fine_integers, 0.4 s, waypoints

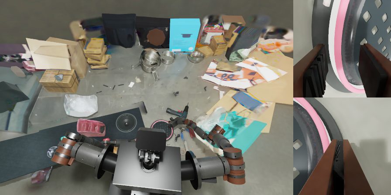R 560 -203 32, 35 44 -83, 68 -73 -10, 0. L 383 -46 37, 43 -40 -81, 59 -56 59, 28. Camera -193 10 1540, 57 4 -82, 9 -100 2
55960,-20264,3158,-25688,-9648,-7181,0,38307,-4627,3718,23386,10095,3352,2795

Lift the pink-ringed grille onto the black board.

55742,-19984,3207,-25714,-9739,-7102,0,38321,-4598,3702,23351,10188,3359,2683
